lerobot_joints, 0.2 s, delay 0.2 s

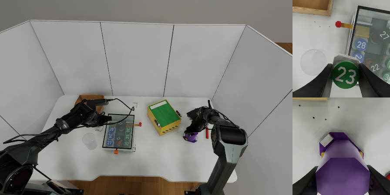R joints -8 110 -65 3 44 -37, 358 -342 73, 7 4 -100, 48 -88 0, 57. L joints -27 86 -64 16 57 -43, 316 196 229, 36 5 -93, 13 -99 0, 33. Camera -103 -45 923, 65 -1 -76, 1 -100 2
{"right_j1.pos": -7.6, "right_j2.pos": 109.8, "right_j3.pos": -65.3, "right_j4.pos": 3.0, "right_j5.pos": 44.3, "right_j6.pos": -37.4, "right_grip.pos": 57, "left_j1.pos": -26.8, "left_j2.pos": 85.9, "left_j3.pos": -64.1, "left_j4.pos": 15.9, "left_j5.pos": 56.8, "left_j6.pos": -43.3, "left_grip.pos": 33}

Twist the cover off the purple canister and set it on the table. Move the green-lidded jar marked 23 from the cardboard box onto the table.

{"right_j1.pos": -7.7, "right_j2.pos": 109.8, "right_j3.pos": -65.3, "right_j4.pos": 3.0, "right_j5.pos": 44.4, "right_j6.pos": -37.4, "right_grip.pos": 16, "left_j1.pos": -34.5, "left_j2.pos": 82.5, "left_j3.pos": -62.8, "left_j4.pos": 17.4, "left_j5.pos": 60.5, "left_j6.pos": -48.2, "left_grip.pos": 0}
